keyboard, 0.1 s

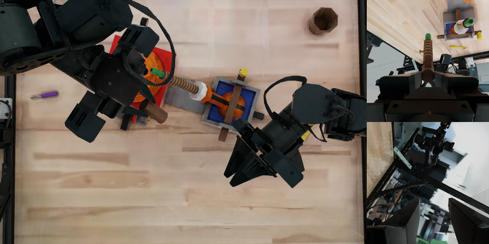R 84 641 -71, -73 11 -68, 23 -89 -39, 28. L -67 572 50, 60 68 -42, 52 7 85, 22. Camera 865, -1 100 4, 100 1 0

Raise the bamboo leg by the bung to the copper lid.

R> w14 k6 e2 l7 x1 L> a5 r1 w18 i1 q3 j1 x22
